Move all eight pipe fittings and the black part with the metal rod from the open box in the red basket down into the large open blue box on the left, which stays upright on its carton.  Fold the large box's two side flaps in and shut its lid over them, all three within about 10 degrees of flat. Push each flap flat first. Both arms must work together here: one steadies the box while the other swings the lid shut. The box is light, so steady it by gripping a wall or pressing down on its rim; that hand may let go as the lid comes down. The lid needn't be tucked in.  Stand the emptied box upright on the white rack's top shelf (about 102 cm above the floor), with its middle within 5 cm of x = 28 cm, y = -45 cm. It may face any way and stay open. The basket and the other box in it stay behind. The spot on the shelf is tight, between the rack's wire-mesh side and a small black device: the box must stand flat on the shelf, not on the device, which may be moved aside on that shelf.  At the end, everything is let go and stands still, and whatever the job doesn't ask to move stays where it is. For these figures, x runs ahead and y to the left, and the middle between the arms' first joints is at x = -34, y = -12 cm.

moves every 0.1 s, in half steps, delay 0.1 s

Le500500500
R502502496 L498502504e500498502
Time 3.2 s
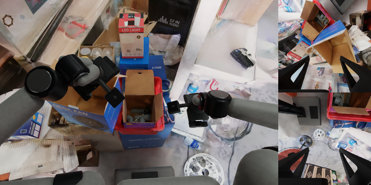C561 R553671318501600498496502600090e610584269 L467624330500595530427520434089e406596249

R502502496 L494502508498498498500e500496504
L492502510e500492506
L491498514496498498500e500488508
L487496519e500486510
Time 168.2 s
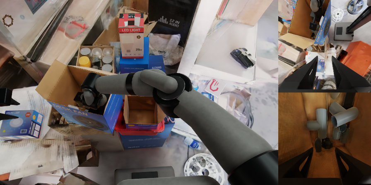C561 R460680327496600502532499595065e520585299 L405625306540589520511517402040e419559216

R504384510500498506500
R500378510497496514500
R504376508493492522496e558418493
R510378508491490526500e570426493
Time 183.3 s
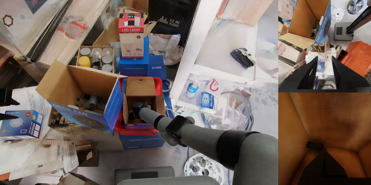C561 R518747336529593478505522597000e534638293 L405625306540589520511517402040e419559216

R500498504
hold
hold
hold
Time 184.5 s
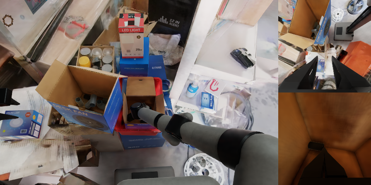C561 R516746336529594481501520598000e534636294 L405625306540589520511517402040e419559216

R514486503
R510484498502502502500
R506484492500504504500
R506488492
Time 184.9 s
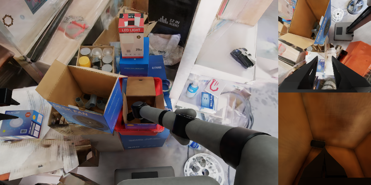C561 R516743335526595481501520598000e538634295 L405625306540589520511517402040e419559216

R508494494500502500500
R502496490
R498496490498502502500
R500494492
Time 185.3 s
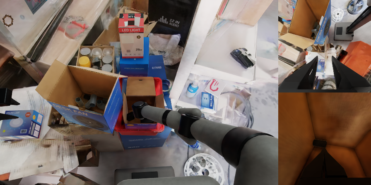C561 R515742334523595481501520598000e543634296 L405625306540589520511517402040e419559216

R502496492
R504498492
R504500494e512506497
R504500494e510506496
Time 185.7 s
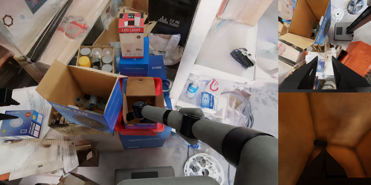C561 R515741334523595481501519598000e544634296 L405625306540589520511517402040e419559216

R504502492
R504502490
R502500494
R502500496
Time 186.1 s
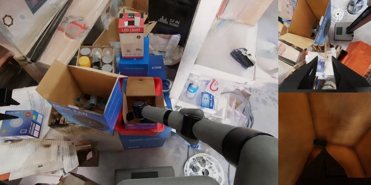C561 R515741334523595481502519598000e545635296 L405625306540589520511517402040e419559216

hold
hold
hold
hold
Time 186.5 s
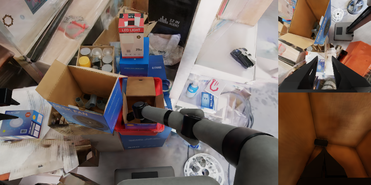C561 R515741334523595480502520598000e544635295 L405625306540589520511517402040e419559216

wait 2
R494510504498502502500
R486522507496504502500
R490530506496500498500
R484528503498496496500
R488522505502494496500
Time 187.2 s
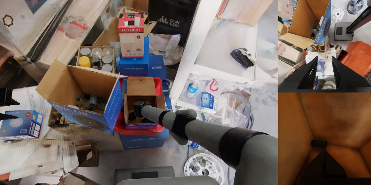C561 R518745336526594478506522597000e537635295 L405625306540589520511517402040e419559216

R498522494498494498500
R502510498500496498500
R504492510504496498500
R500486510504496498500
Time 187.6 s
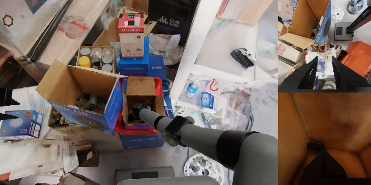C561 R517748335529593478504522598000e533638293 L405625306540589520511517402040e419559216

R503486512
R502488508504498502500
R502486510506498502500
R509482514506500502500
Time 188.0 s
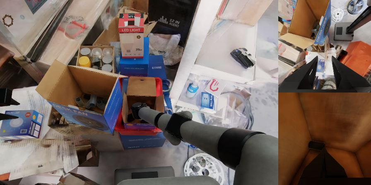C561 R516746335528594479502521598000e534635295 L405625306540589520511517402040e419559216

R512482511e544500504
R508484504504502504500e554508503
R506486494500502504500
R508492492500502502500
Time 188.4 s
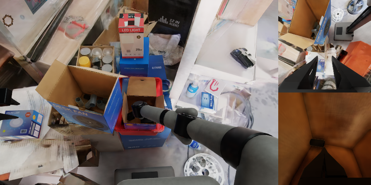C561 R516743335525595480503520598000e540634296 L405625306540589520511517402040e419559216

R502490500502500502500
R494492500
R496494500500500502500
R496494500
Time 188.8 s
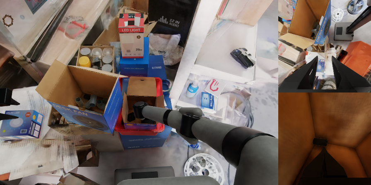C561 R516742333523595479503521598000e544634296 L405625306540589520511517402040e419559216

R496494500502500504500
R496494498e514502499
R502498502
R506500506
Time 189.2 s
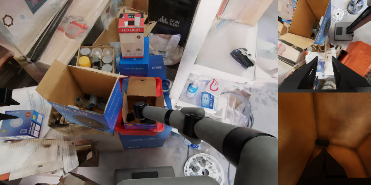C561 R515741332521595478503522598000e546634296 L405625306540589520511517402040e419559216

R502500506
R500498506
R502500506
R502500506
R500498504
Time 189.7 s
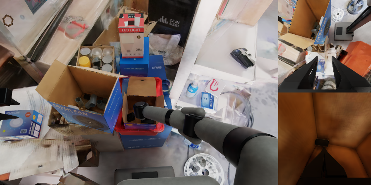C561 R515741332521595479503521598000e546634296 L405625306540589520511517402040e419559216

hold
hold
hold
hold
